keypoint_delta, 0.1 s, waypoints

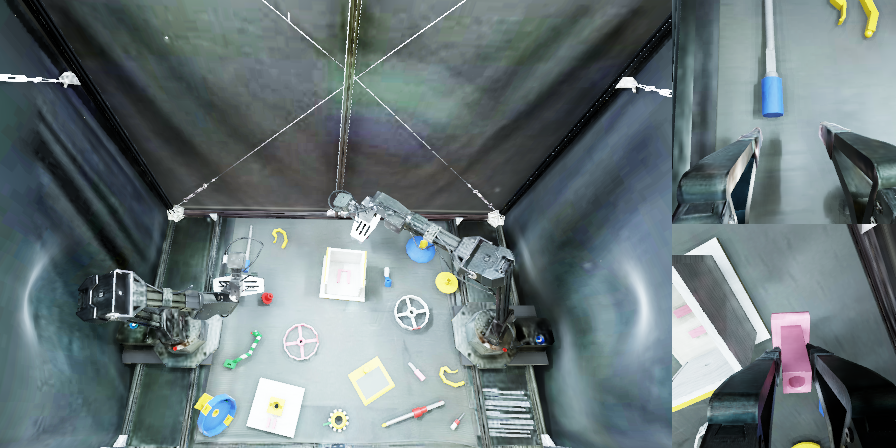R 121 1084 530, -12 99 8, 47 -2 88, 18. L -255 1175 412, 2 74 67, 100 -3 0, 45. Camera 1236, 3 89 46, 100 -3 0

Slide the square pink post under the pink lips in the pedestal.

R497466472484494524482498495 L500500500496501499505500500
